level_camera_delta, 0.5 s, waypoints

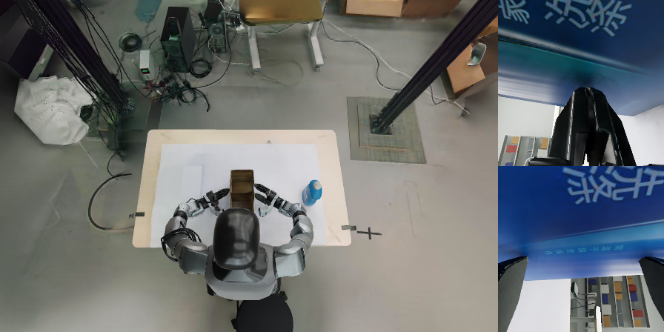R 46 1105 320, -84 12 54, 0 -98 22, 82. L -78 1106 316, 84 14 53, -2 98 -22, 0. Camera 1191, 1 93 37, 100 -2 0

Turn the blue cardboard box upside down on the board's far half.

R481500495499496501501 L513498498499501498500
